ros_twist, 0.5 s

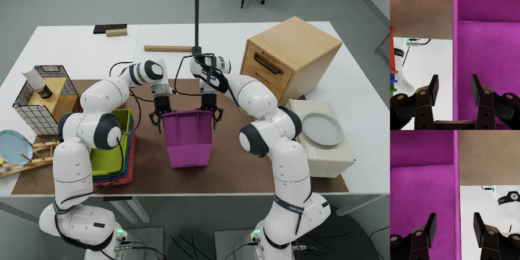R 438 -98 169, -78 1 -62, -2 -100 0, 50. L 423 111 169, -84 -12 -52, 13 -99 1, 48. Camera -192 -17 1078, 56 -1 -83, -2 -100 0

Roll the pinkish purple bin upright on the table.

right_twist: {linear: {x: 0.000, y: -0.001, z: 0.000}, angular: {x: 0.00, y: 0.00, z: 0.00}}
right_gripper: {position: 0.000}
left_twist: {linear: {x: 0.001, y: 0.000, z: 0.001}, angular: {x: -0.01, y: 0.01, z: 0.00}}
left_gripper: {position: 0.000}
